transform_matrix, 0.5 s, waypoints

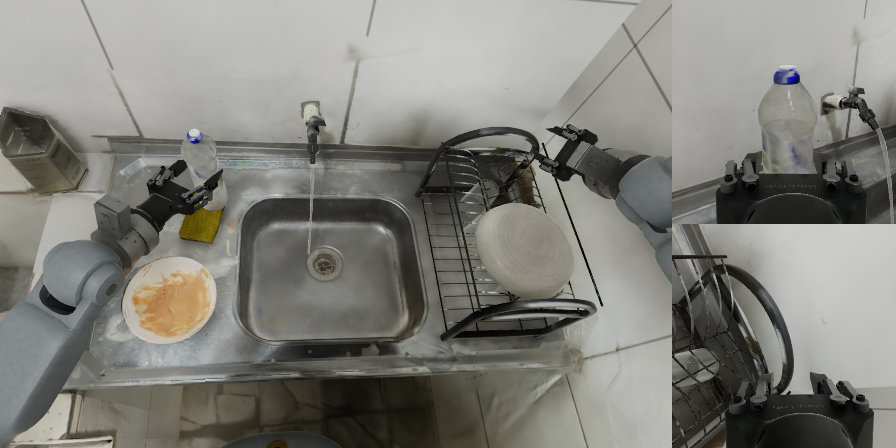R 641 -517 273, 80 -3 -60, 55 -38 75, 44. L 626 137 187, 85 -47 -25, -49 -87 1, 61. Camera 147 -1 864, 46 -14 -88, -6 -99 12
right matrix: 0.250 0.550 0.797 0.641 0.926 -0.376 -0.031 -0.517 0.283 0.745 -0.604 0.273; gripper: 0.044
left matrix: 0.218 -0.486 0.846 0.626 -0.113 -0.874 -0.473 0.137 0.969 0.007 -0.246 0.187; gripper: 0.061

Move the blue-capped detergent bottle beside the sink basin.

right matrix: 0.250 0.550 0.797 0.641 0.926 -0.377 -0.031 -0.517 0.283 0.746 -0.603 0.273; gripper: 0.043
left matrix: 0.215 -0.475 0.854 0.584 -0.116 -0.880 -0.460 -0.060 0.970 0.000 -0.244 0.194; gripper: 0.021
